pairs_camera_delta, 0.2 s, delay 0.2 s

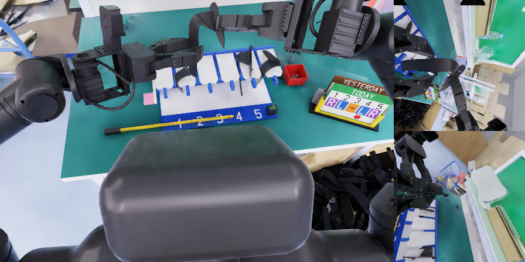R 56 -235 580, -67 -27 69, 73 -9 67, 3. L -10 -197 627, 78 -36 51, 63 52 -58, 50. Camera 775, 0 -50 -87

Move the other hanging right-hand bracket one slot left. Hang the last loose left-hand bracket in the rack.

R: rotation rx=+0.0 ry=+0.0 rz=+0.1 grip=-3 | L: position x=-32 y=+16 z=-15 rotation rx=+0.0 ry=+0.7 rz=+1.0 grip=+2
